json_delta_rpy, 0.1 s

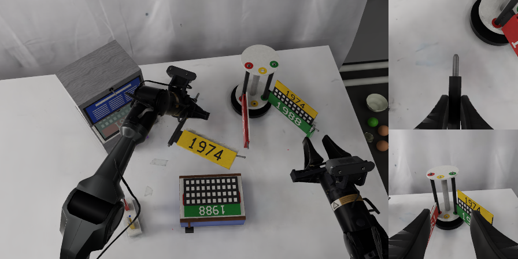R 289 -276 289, 99 8 -15, 6 -99 -13, 39. L 500 -17 156, 40 -38 -83, -57 -81 10, 12. Camera 3 7 944, 47 -3 -88, -11 -99 -2

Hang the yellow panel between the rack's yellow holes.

{"right": {"position": {"x": 4.3, "y": 14.4, "z": -4.6}, "rotation": {"roll": 3.1, "pitch": 0.4, "yaw": 4.1}, "grip": 0.40}, "left": {"position": {"x": -0.6, "y": -7.5, "z": 12.2}, "rotation": {"roll": -1.4, "pitch": -2.2, "yaw": -2.4}, "grip": 0.00}}
